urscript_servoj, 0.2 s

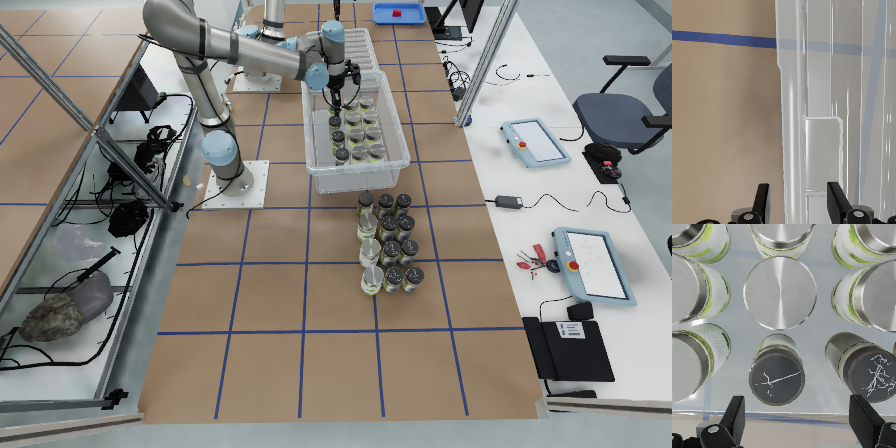R joints 106 -88 113 -116 -90 9, 421 -116 179, 0 0 -100, 12 -99 0, 74. L joints -33 -113 -100 -58 90 51, 432 801 97, 0 -1 -100, 9 -100 1, 44. Camera 427 -1133 997, -1 50 -87, 100 -1 -2
servoj([1.8487, -1.5382, 1.9721, -2.0292, -1.5712, 0.1610]) # right
rq_move(40) # right
servoj([-0.5722, -1.9717, -1.7396, -1.0042, 1.5632, 0.8953]) # left
rq_move(128) # left

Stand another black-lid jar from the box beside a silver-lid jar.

servoj([1.8834, -1.4885, 2.0032, -2.1082, -1.5732, 0.1965]) # right
rq_move(41) # right
rq_move(126) # left
